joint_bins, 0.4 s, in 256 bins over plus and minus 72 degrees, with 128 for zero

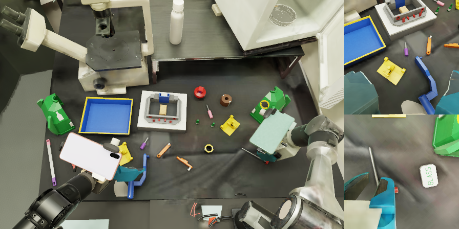R joints -37 77 -52 14 64 53, 214 -392 59, 22 5 -97, 62 -78 10, 21. L joints -39 48 -35 10 38 127, 234 105 110, 58 -42 -70, -59 -81 -1, 26. Camera -2 10 846, 45 -10 -89, -12 -99 5

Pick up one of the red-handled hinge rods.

131 133 127 128 128 120 39 128 128 128 128 128 128 48
